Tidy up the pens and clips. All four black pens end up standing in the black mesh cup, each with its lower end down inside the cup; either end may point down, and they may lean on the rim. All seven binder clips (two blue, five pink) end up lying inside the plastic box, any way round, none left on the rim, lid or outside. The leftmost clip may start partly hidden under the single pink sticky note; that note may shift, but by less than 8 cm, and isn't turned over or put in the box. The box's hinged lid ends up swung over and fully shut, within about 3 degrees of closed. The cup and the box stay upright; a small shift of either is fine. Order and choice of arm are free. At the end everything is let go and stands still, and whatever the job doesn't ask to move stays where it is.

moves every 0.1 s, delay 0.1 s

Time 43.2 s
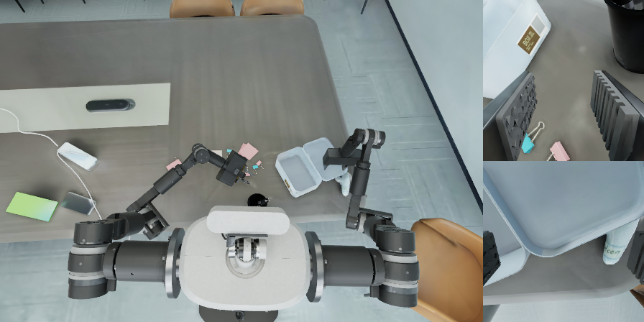C563 R614798395499600502600501499080e622779327 L516808385575564483447543427035e405778335

L481532548528516520500e521483522
L477526549527518522500e522481521
L474519549525519524500e522480521
L472510549523520524500e521480520
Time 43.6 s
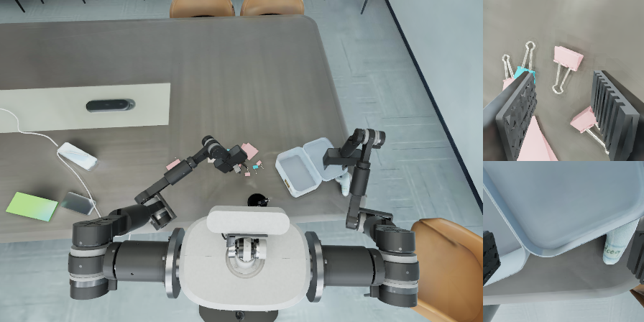C563 R614798395499600502600501499080e622779327 L507823406548588500417545466035e413771344

L472502547520519523500e520480518
L474497542516517522500e518481515
L476492536513515520500e516483513
L481490530511512517500e513486510
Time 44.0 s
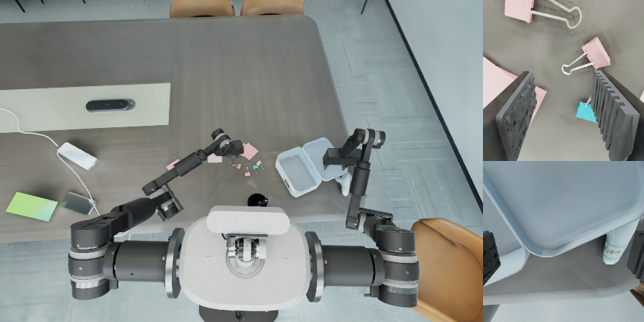C563 R614798395499600502600501499080e622779327 L494824425517597518402517502035e421764351

L487491522508509513500e509489507
L493494512504505507500e506494504
L498497504e502498501
hold
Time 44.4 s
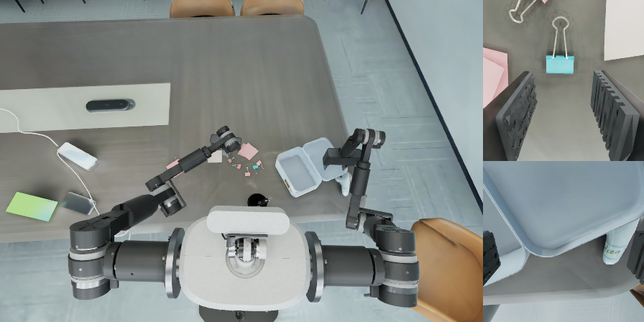C563 R614798395499600502600501499080e622779327 L489822433504596527401501514035e425760353

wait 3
L502505502
L502511504500502500500
L501507502
L501507503
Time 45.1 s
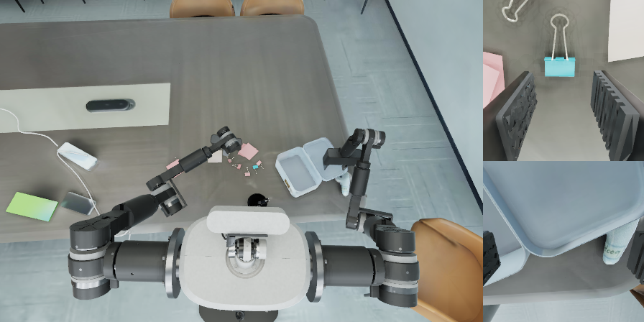C563 R614798395499600502600501499080e622779327 L489824434504596527401500516035e425760353

L503511504500502500500
L502507502e499495504
L500507502e499495504
L500511504
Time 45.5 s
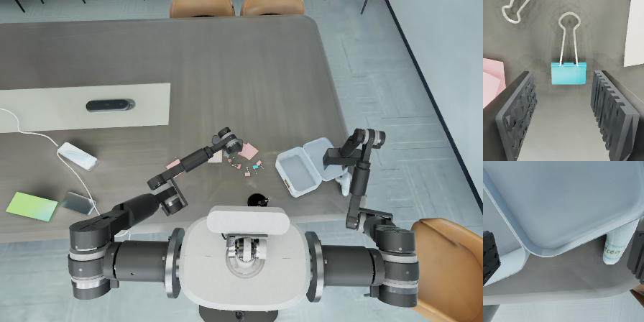C563 R614798395499600502600501499080e622779327 L491827435506596526402501518035e426759354

L499508502
L501505501
L501506502
L500505501500500500465
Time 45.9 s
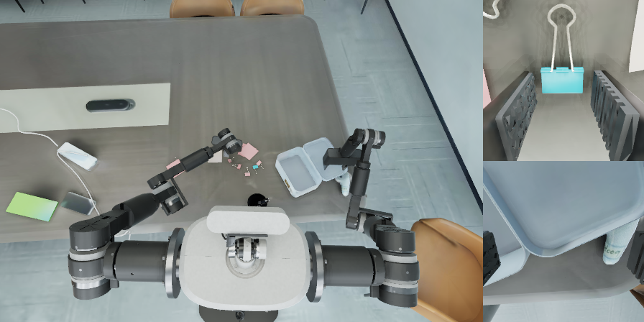C563 R614798395499600502600501499080e622779327 L490831436505596527402500518035e426758355

L500503501500500500465
L500501500500500500478
L500500500500500500478
L500489496500500500478
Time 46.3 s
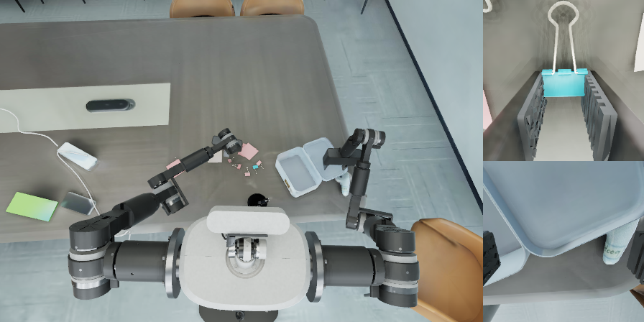C563 R614798395499600502600501499080e622779327 L490832437505596527402500518023e427758355

L500478492
L504470486
L504467481
L503481489
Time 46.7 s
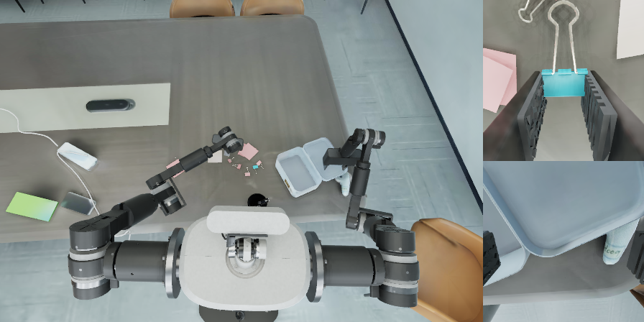C563 R614798395499600502600501499080e622779327 L491821432505596527402500518023e425759354

L501496498
hold
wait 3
L504504490e503507494
L512511464500502501490e506524478
